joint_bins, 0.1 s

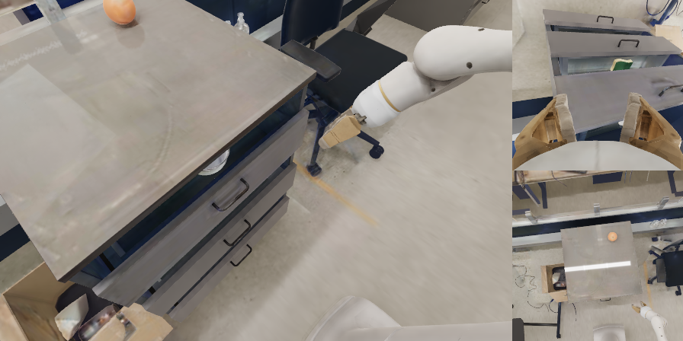R joints -38 16 34 104 29 41 -214, 414 -255 -108, 42 40 -82, -22 92 34, 71. Camera 246 174 402, 38 -38 -84, -71 -70 0

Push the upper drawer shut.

126 126 128 128 128 131 128 153
